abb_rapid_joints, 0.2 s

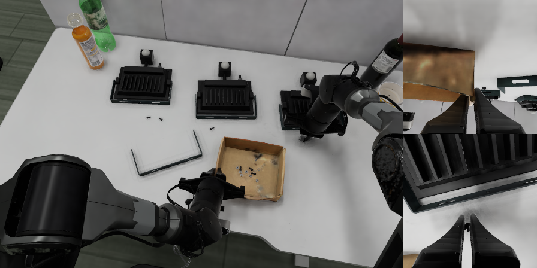R joints 11 125 -83 -3 54 16, 404 -241 23, 1 0 -100, -10 -99 0, 6. L joints -76 118 -57 78 48 38, 240 -20 50, 73 -4 -68, -2 100 -8, 6. Camera 13 -28 705, 45 9 -89, 19 -98 0
T_ROB_R: MoveAbsJ [11.3,125.1,-83.1,-2.6,53.8,16.4], vmax, fine, tool0;
T_ROB_R: g_MoveTo 5.9;
T_ROB_L: MoveAbsJ [-76.1,118.2,-56.8,77.8,48.2,38.0], vmax, fine, tool0;
T_ROB_L: g_MoveTo 6.1;

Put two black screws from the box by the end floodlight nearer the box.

T_ROB_R: MoveAbsJ [11.1,125.9,-82.9,-2.9,53.2,17.1], vmax, fine, tool0;
T_ROB_R: g_MoveTo 1.0;
T_ROB_L: g_MoveTo 3.3;
